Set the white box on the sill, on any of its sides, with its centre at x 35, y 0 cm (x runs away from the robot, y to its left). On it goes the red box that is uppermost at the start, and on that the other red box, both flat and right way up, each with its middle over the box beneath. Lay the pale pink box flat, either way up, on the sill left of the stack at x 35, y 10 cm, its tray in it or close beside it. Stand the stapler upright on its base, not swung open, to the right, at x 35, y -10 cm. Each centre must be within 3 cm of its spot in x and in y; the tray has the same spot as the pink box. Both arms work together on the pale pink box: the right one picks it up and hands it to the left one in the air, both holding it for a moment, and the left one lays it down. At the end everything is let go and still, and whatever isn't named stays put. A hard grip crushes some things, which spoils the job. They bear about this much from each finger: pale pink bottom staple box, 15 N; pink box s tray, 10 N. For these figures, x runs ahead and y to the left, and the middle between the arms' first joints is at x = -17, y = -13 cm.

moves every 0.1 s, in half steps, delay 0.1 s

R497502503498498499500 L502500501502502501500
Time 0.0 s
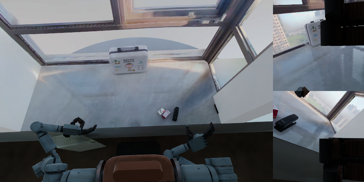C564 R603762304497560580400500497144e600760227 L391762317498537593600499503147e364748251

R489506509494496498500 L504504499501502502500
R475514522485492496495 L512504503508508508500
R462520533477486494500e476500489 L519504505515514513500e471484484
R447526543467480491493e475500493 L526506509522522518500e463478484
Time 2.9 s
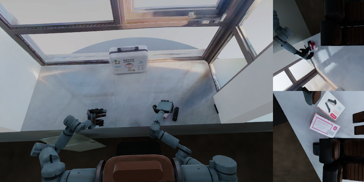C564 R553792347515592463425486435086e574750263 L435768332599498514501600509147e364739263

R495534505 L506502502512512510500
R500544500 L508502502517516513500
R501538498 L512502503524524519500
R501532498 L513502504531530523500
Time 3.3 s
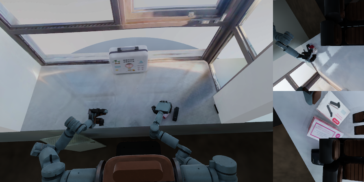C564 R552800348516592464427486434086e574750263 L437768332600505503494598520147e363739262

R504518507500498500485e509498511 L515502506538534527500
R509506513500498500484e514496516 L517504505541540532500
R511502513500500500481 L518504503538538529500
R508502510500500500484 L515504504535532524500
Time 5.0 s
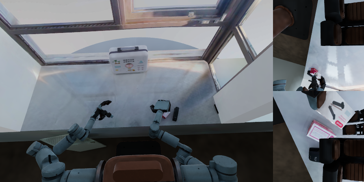C564 R546793348519592465433486427053e575750264 L443768334583547471484570569147e358737258

R395512469500462500500
R391512466500460500500e487496494
R391514466500462500500e485494500
R391512468500458500500
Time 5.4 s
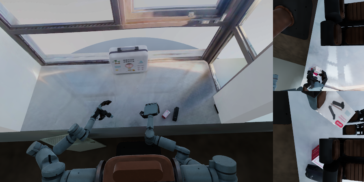C564 R523795341528592472456486411053e571749261 L443768334583547471484570569147e358737258

R393514466500456500500
R418518475500472500500
R439522481500484500500
R463522490500490500500
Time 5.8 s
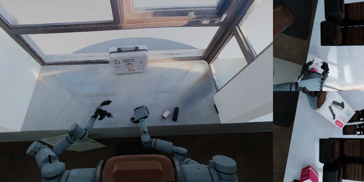C564 R503799335534592479480486403054e567748261 L443768334583547471484570569147e358737258

R488526497
R500516500
Re504496509
Re504498509
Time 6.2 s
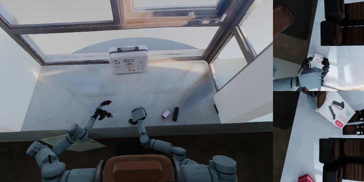C564 R499803334534592480483485403054e564746260 L443768334583547471484570569147e358737258

hold
hold
hold
hold
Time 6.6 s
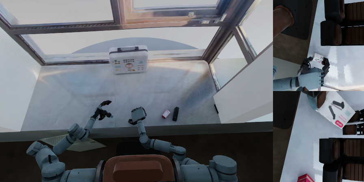C564 R499803334534592481484486402054e564746261 L443768334583547471484570569147e358737258

hold
R499498498500500500533 L504502501501502502500
R498496493500500500533 L506504500503502505500
R499496496500500500514 L521510500507506512493
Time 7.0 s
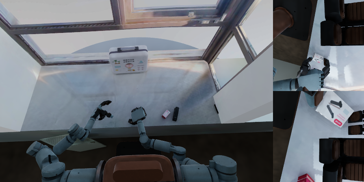C564 R499802334534592481484486402075e565746261 L443769334582549471483570570147e359738258

R499498496 L534516499511510520493
R508486500508496500500 L550522499515516527491
R518476503516494500500 L558526500520518533492
R543476508522488502500 L567528498521520535490
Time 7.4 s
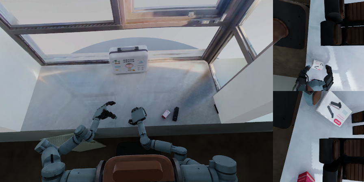C564 R500800333534593485485490402082e569748262 L451773334568566470478558578131e367742260

R561476511528480506500e616530522 L569530496521522537493
R589480516528470512493e670520530 L569528496521520537489
R604480521527458516493 L567530498521520537492
R611482520520456516493 L568528496521522535490
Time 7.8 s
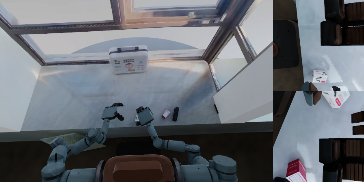C564 R513794335525596510505509401079e595751266 L464780334541587474477538590113e382748262

R622488523515458513500 L567530498523522537492
R619488527508460510494 L569530498521520537490
R575494521503478503500 L540516497511512520493
R573494522504480501500 L540516497511512520500
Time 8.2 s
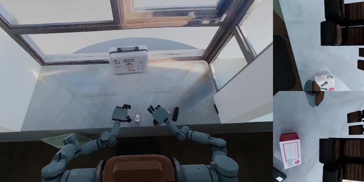C564 R534791340508597523532519407066e628739273 L477787334513598484484518597096e396750263

R547494509498480506500 L527514501510508517500
R576494525498476499494 L540514497511512520492
R590494519490460508494 L552526500520518533492
R602500530491466495500 L557522497517518530493
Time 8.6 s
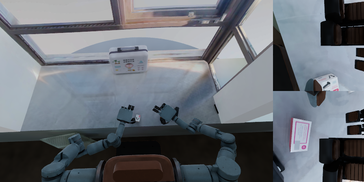C564 R547790341497598518549517415060e636727279 L484791334494600494490506599087e403750264

R583506523488474490500 L542520497512512524500
R553512517488486490500e496482513 L525510499509508513500
R532520513491494489500e495498505 L515504498505504505500
R513512504493496496500 L504504499
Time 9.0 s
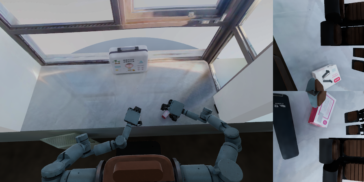C564 R562792345500600508563506422059e637718285 L492794334480598503498496600080e412750264

R504504501
Le500494508
Le500494508
hold
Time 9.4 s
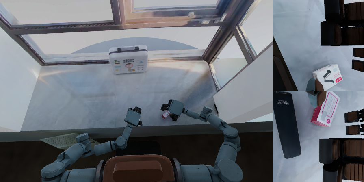C564 R563793345500600506564504423059e636718285 L492794333479598504499496600080e413749264

hold
hold
hold
R497512497 L509506498
R496526493 L514514494500498500500
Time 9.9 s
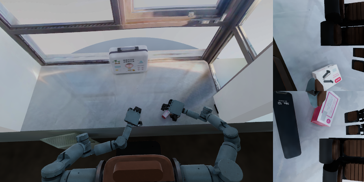C564 R563793345500600506564504423059e636719285 L493794334479598504499496600080e413749264

R495532495 L512528493
R499534498 L507542496
R496522501500498500470 L502538499
R493510502500498500470 L501528498
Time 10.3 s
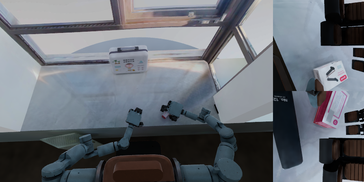C564 R562799344501600506564504423046e632723285 L495801333480598504497496600080e418749262

R495504503e498512493 L501514502499498502472
R497502503e500512492 L500502506499498502472
R499486502 L503498505
R500468500 L501500504
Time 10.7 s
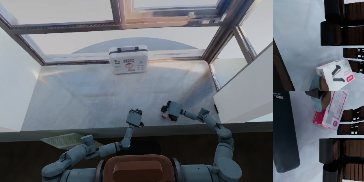C564 R561800344500600505565504424030e631724285 L495803333479598503497496600052e420749261

R501462502 L499484502
R499462502 L500468500
R500478500 L502462501
R502492501 L499464502
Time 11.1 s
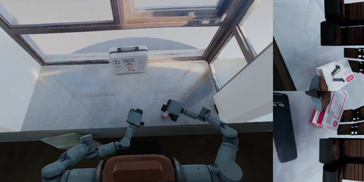C564 R561792345500600506565504424030e636720285 L496798333479598503497496600053e419749262

L499478502
L500494500
hold
hold
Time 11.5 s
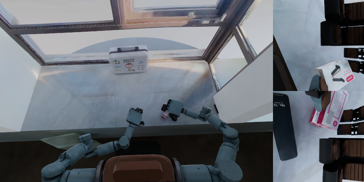C564 R561792345500600506565504424030e636720285 L496795334479598503497496600053e416749264

hold
R492502498 L490502508500504500500
R482502497 L482502514
R458506495500502500500 L458504532502510501500
R438510491 L440504544500516500500
R413512484500502500500 L415506559501518502500
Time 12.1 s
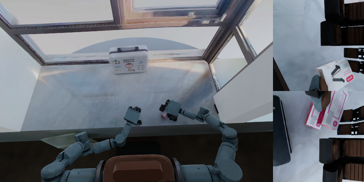C564 R555793344501600506564504423030e634721285 L490796338480598504504496600053e408747267

R397514482500504500500e463540498 L403508566502520501500
R388514477498504501500e451548497 L397508571501522502500
R391514482499504502500 L402508568501524502500
R387516481499504504500 L415512561501518502500
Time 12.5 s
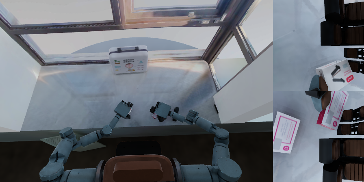C564 R534797341502600507562504421030e626729285 L472797351482598508521496598053e389742274

R387516479 L426522548501510504500
R389516480498504501500 L462524525
R393516481 L483532508
R410520481498502501500 L498518499
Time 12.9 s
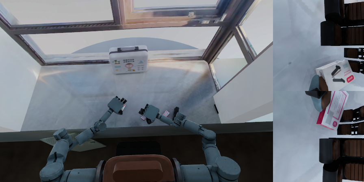C564 R511800338502600507559505419030e610737284 L459801360481598510527496596053e384741273

R429524487 L500504500
R460526493
R485524496
R498516499
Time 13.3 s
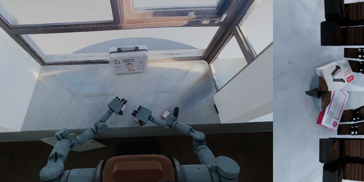C564 R499805336501600506558505419030e597741283 L459803360481598510527496596053e386742272

R500504500
hold
hold
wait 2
R501498498500502500528 L501498498500500500528
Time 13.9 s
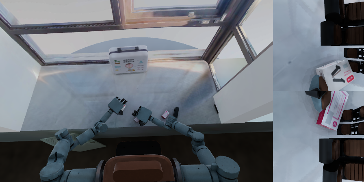C564 R499806336501600506558504419030e596741282 L459803360481598510527496596053e385742272

R501496496500502500528 L499496496500500500528
R501496496500500500512 L499496496500500500512
R503498497
R510490501 L499486498
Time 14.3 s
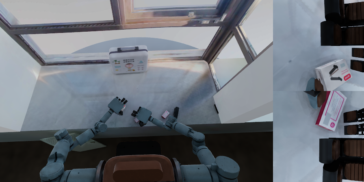C564 R499806335501600506558505419054e598741282 L460802359481598510528495596077e384742272

R516480502 L498474499
R535462508 L523468486497504495500
R551448510 L546468469498510493500
R579456516500498500500 L569484453496518491505
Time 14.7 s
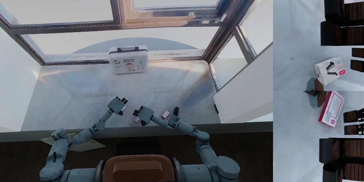C564 R504800335501600506558504419054e605739283 L462798357482598509529496596077e383741272

R599470517500496500500 L584502444495524488505
R606484521502496499500 L584508442497526489506
R611494520 L585512441496524491500
R610498522502496499500 L574510450501522496500
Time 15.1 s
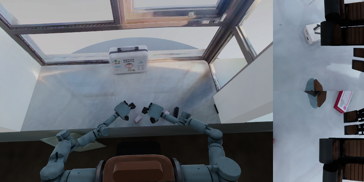C564 R524794339500600505560504420054e622731285 L480797344494600506545497589083e388743271

R606498521 L561508459501518496500
R612500523503498497500 L540504474499512496500
R611500520502496499500 L525502486501506498500
R600504519 L510500494
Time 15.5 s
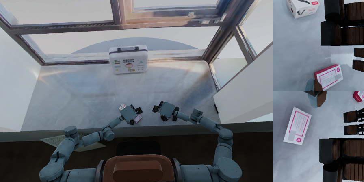C564 R550794343499600506564505423054e632724284 L492799336499600506555496584084e393741275

R586508518502498499500
R555512511
R533518509
R513512504
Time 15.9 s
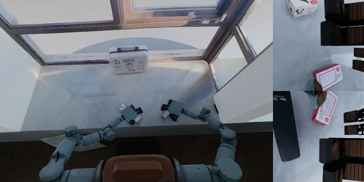C564 R563796345500600507564505424054e635723284 L492799336498600506555496583084e394741276

R502504501
hold
hold
hold
